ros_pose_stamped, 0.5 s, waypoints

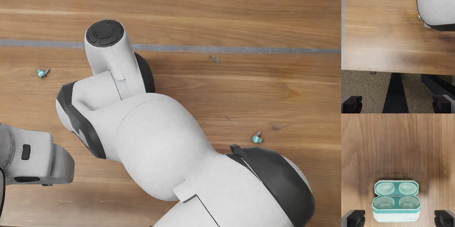R 577 118 42, -3 0 -100, -100 4 3, 78. L 321 246 304, -2 -2 -100, 1 -100 2, 78. Camera 154 1 1008, 37 0 -93, 0 -100 0
right_pose: {position: {x: 0.5768, y: 0.1176, z: 0.0424}, orientation: {x: 0.692, y: -0.721, z: -0.007, w: 0.011}}
right_gripper: {position: 0.0776}
left_pose: {position: {x: 0.3207, y: 0.2462, z: 0.3037}, orientation: {x: 1.000, y: 0.005, z: -0.012, w: 0.011}}
left_gripper: {position: 0.0780}

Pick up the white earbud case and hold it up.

right_pose: {position: {x: 0.5802, y: 0.1195, z: 0.0156}, orientation: {x: 0.690, y: -0.724, z: 0.000, w: 0.003}}
